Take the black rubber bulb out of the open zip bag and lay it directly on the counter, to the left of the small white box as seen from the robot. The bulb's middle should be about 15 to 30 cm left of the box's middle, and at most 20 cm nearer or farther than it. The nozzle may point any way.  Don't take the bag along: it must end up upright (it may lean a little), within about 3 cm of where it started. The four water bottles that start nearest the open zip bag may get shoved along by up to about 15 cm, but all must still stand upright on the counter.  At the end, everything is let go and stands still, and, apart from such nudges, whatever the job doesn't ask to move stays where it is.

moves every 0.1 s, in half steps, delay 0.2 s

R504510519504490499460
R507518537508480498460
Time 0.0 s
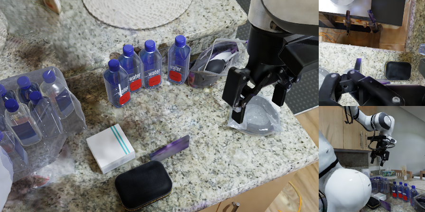C557 R543636332499594467414482452088e612570257

R513530565512466497460
R517540584516456496460
R511530567512464497460
R510530570512462497465
R512530577514456497474
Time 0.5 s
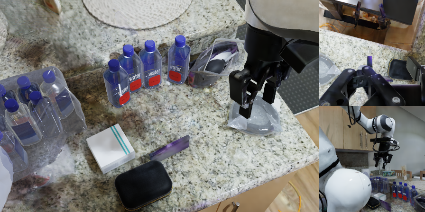C557 R545640339504596472422486439053e610569260

R510520563512466497484
R512524569512462497493
R512528577514458497500
R508520564512466497500
R509526568514462497500
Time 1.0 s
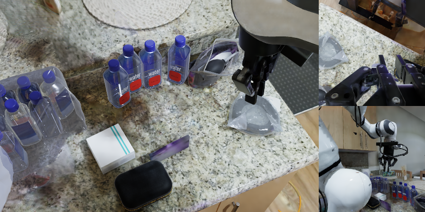C557 R547646350510598481437491423023e608567266

R511530575516458498500
R510524561512466499500
R513532565512462497500
R514536571514458497500
R511530557512466497500
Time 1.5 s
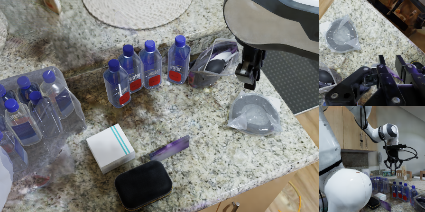C557 R549651362514599491455498411023e606566271

R510534561514462497500
R512538569516456496500
R509530555512466497500
R512534561512462497500
R512538569514458499500
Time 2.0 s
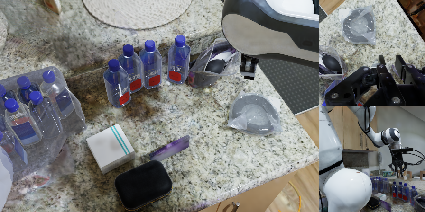C557 R551657374517599502475506403023e604565275

R509530555512466499500
R509536559514462497500
R509540568516456496500
R508532554512466497500
R509538557512462497500
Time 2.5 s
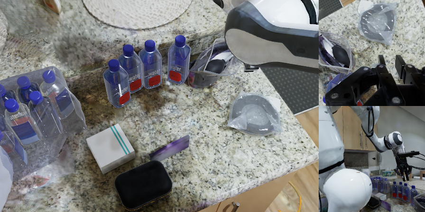C557 R552664385516598513497513401023e602564279

R509542566514458497500
R508532554512466497500
R509540557514462497500
R509544566516458496500
R508534552512466497500
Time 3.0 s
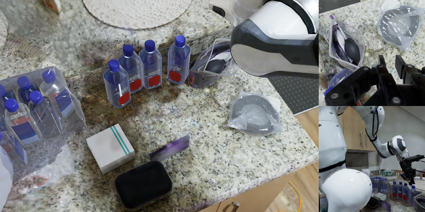C557 R553670394514597522516520403023e600564283

R511542555512464497500
R510546563514458497500
R510536551514466497500
R512544553514464497500
R508544552514464497500
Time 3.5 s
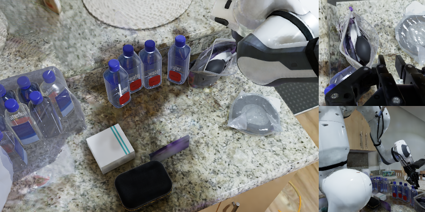C557 R554677404508594532537527411023e598564290

R507540548512466497500
R507542541510474498500
R504538536507480496500
R503532532507484496500
R503524530506486499500
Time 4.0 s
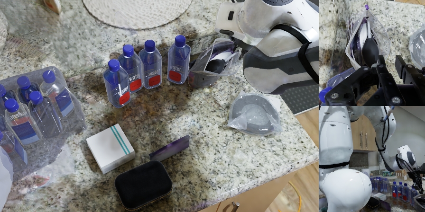C557 R554686413502592539554532422023e593565299

R503518530506488499500
R505512530506490499500
R504512528506492499500
R504510528506492499500
R504512528503492497500
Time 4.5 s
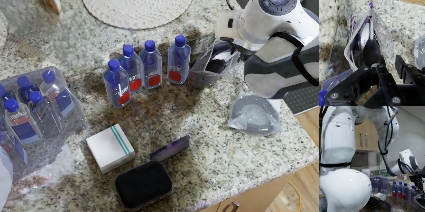C557 R554691415500591541559533426023e591567304

R503506524503494497500
R503502522503494497500
R502498518504496499500
R504496516
R506494515
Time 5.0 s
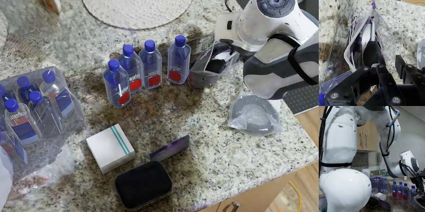C557 R554694417500591541560533428023e589568307

R506494515
R505496513
R504498507
hold
hold
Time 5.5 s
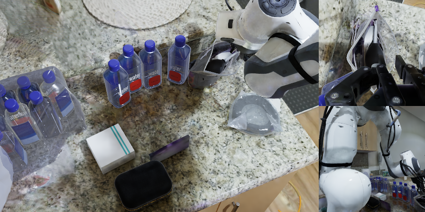C557 R555693419499591542561534429023e589568308

hold
hold
R500524516
R502548534
R503556538
R503572549500502500500
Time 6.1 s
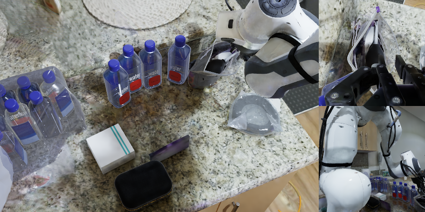C557 R555694419499590543562534429023e589568308

R500578553
R496578556
R494560545500504500500
R493554541
R492544535
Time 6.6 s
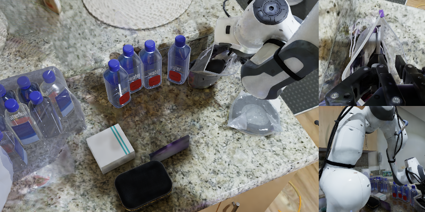C557 R556705426499590543562534430023e583574320

R490538529500506502500
R493534524500506502500
R492528520500506502500
R494524518501508504500
R493520516499508504500
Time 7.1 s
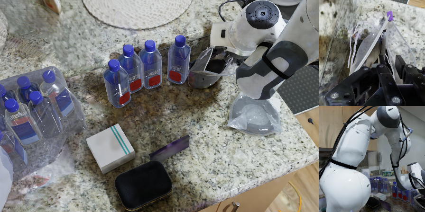C557 R555715432500590543563533430023e578580329

R493518514499508504500
R492518512499506504500
R488518511499506504500
R487514507499506504500
R486508503499506504500
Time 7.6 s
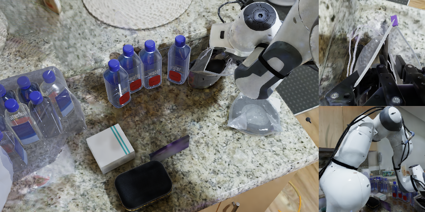C557 R556718435500590543563533430023e577583332

R488504501499506504500
R487500499499506504500
R489500496499506506500
R489500496499506506500
R491500496499506504500
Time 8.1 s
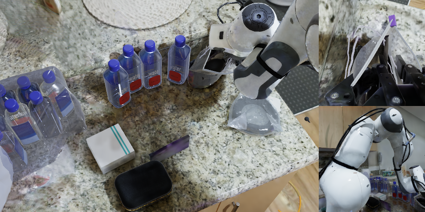C557 R556719436501590543564533430023e576584334

R495500497498506502500
hold
hold
hold
hold
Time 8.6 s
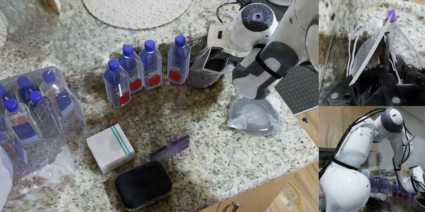C557 R554719436500590543561534429023e576584334

hold
R502500498500500498478
R502500498500500498478
R502500498500500498480
R502500498500500498490
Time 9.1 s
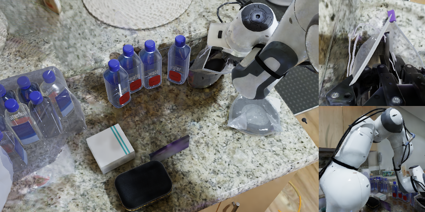C557 R554719436500590543560534428016e576584334

hold
hold
hold
hold
hold
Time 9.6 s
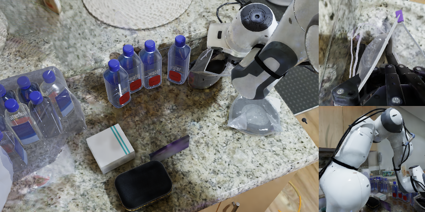C557 R554720436500590543561534428002e576584334

hold
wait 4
R502490500
R502480500
R507460496
R513440493
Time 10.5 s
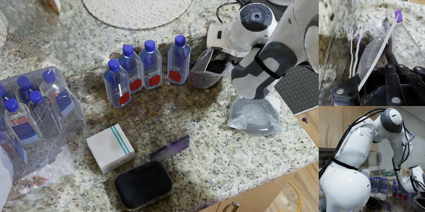C557 R554719436500590543561534428002e576584333

R522408479
R530382460
R540362440
R544348424498494502499
R534386433498494502499
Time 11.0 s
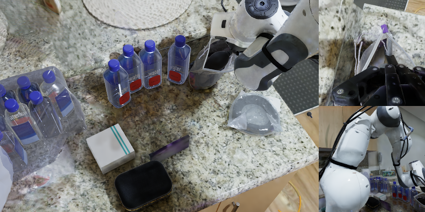C557 R557708436502590543559534427002e581578327

R521430446498492502499
R510470461498492500499
R502496475498494500499
R501502485
R500500492
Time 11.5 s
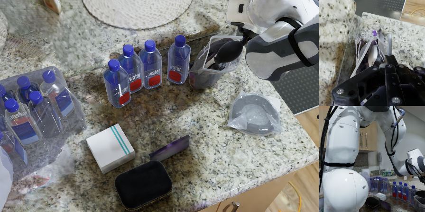C557 R562691428501590543559534427002e589569311

R500496498
R500494500
R500494500
R500494500
hold
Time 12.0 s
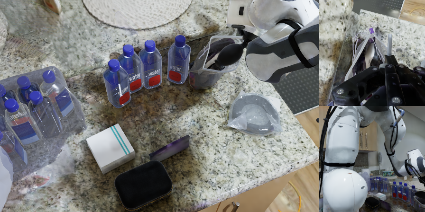C557 R562692427500591542560533428002e590569311

hold
hold
hold
hold
hold
R502500471500498500499
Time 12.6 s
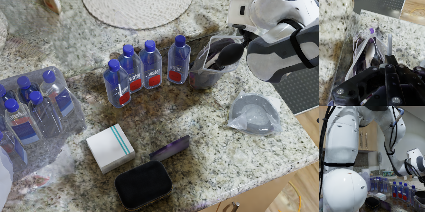C557 R562691427500591542561534428002e590568310

R505500441500496500499
R506498443
R496492427500488498499
R486488419499482496499
R477488409499476494499
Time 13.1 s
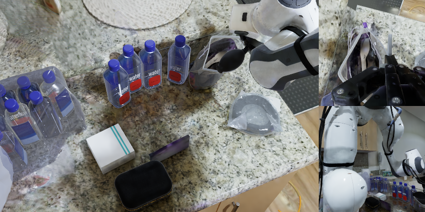C557 R562692421499591542561534428002e591567307

R464488404499474494499
R453488404499472496499
R448488407499472496499
R443490412499472496499
R438490416499474496499
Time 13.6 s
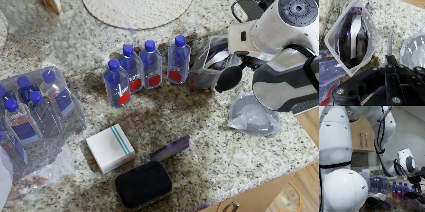C557 R557691406495592540571531437002e594565296

R437490420497474497499
R433490423497474495499
R432492425497474495499
R430492428495476495499
R429492430495476495499
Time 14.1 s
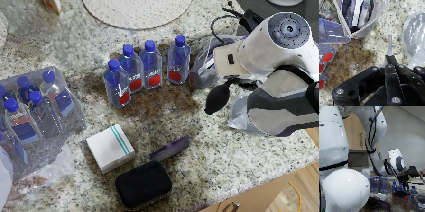C557 R545691391489592538581530450002e596564288

R427492433494476493499
R426492435494476493499
R424494435494476493499
R422494438494474493499
R421494440494474493499
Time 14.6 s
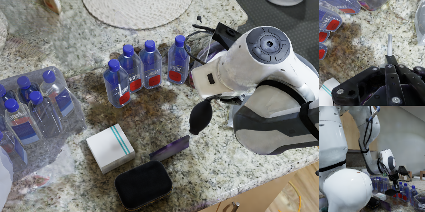C557 R531690379485593535589528464002e597564285

R418492445494476493499
R414490448496476493499
R413492452496476493499
R409494453494474493499
R408498455494474493499
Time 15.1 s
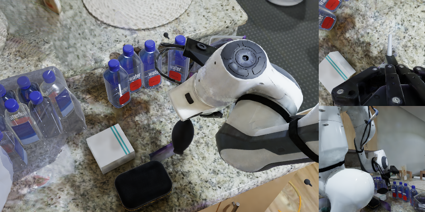C557 R517690367482594530594525479002e597564284

R406500456494476493499
R402504457494476491499
R402504457494476491499
R405504460494476491499
R424504474494482493499
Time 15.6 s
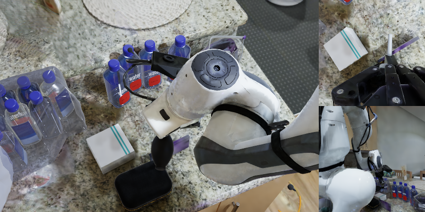C557 R502689357479594526597524494002e594564286

R434506480494486493499
R443506482494488493499
R447504483494488493499
R449504483496490493499
R456504486497492495499
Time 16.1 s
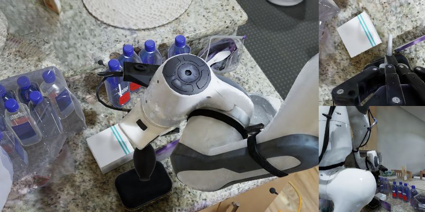C557 R491689351477595522597522505002e589565288

R460504489497492495499
R465504492497494495499
R467504491497494495499
R467504491496494493499
R469504489496494493499
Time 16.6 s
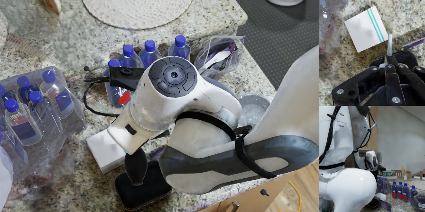C557 R485689349477595520597522510002e586565290

R473504492497496495499
R478504495497498495499
R483504498
R485502499
R485502499
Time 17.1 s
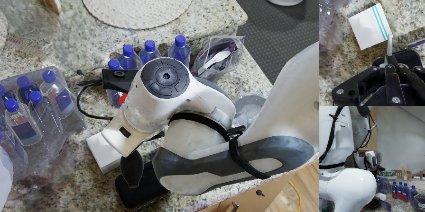C557 R483689347477595520597521513002e585565290

R485502499
R485502499
R490504500
R495504503
R501502504
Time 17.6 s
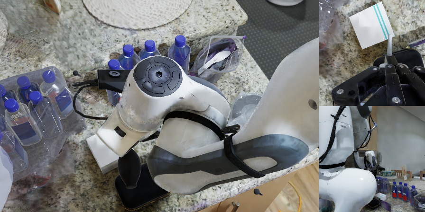C557 R481689347479596519597519513002e584565291

R503500503
R504498501
R504498499
R504498499
R504498499
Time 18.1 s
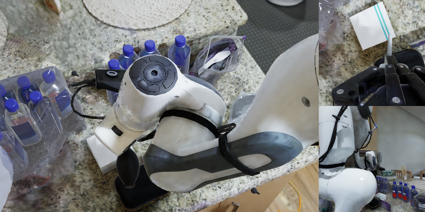C557 R481690347479596518597519512002e582566292

R504498499
R504498499
R502498500
R504498499
R504498499
R502498500
R504498499
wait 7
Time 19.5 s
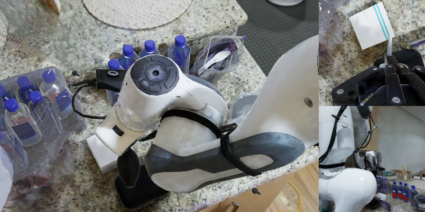C557 R481689347479596518597519512002e583566292

hold
R471504488
R445506474
R438508473
R419516469
R409524470
R398532468
R413530477
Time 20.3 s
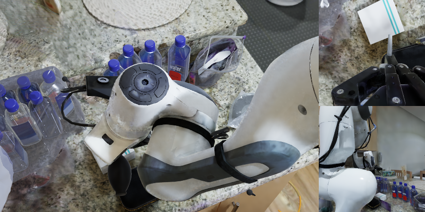C557 R475689342478596518597520513002e580566292

R411538477
R408542476
R401546471502502498499
R415542476
R415550476
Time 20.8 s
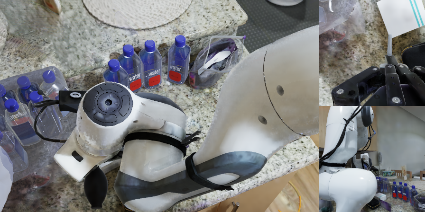C557 R463692337478596518597520513002e572569295

R417558476
R410566475
R423558479
R426568482502502500499
R429578485
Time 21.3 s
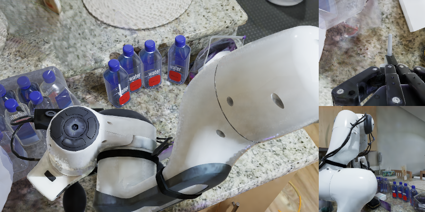C557 R450700330478596518597520513002e560575299

R429584485
R436576490
R443576493
R450570497
R457564500
